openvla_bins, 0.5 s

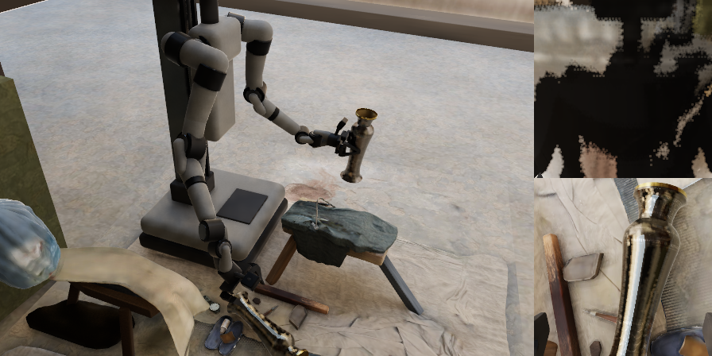R -45 357 1444, 59 70 41, -56 72 -41, 89. L 388 -129 1962, 92 28 -29, -39 51 -76, 75. Base. Camera 1372, 0 -83 -56

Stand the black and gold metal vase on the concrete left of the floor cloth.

134 123 122 127 129 126 253 133 126 148 124 126 117 101 128 128 128
